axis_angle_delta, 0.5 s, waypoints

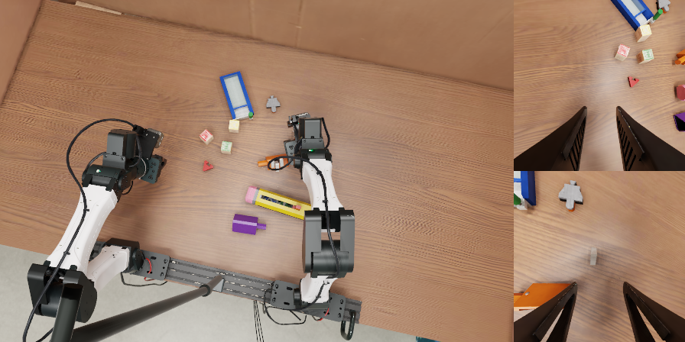R 428 -151 56, 44 11 -89, 42 -90 10, 62. L 276 234 132, 45 -15 -88, -16 -98 8, 37. Camera 55 -100 1172, 23 5 -97, 21 -98 0

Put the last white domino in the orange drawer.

right position: 0.4 1.0 0.0; rotation: 0.90 -0.12 -0.42 6.6; gripper: 6.2
left position: 0.0 0.0 0.0; gripper: 3.8
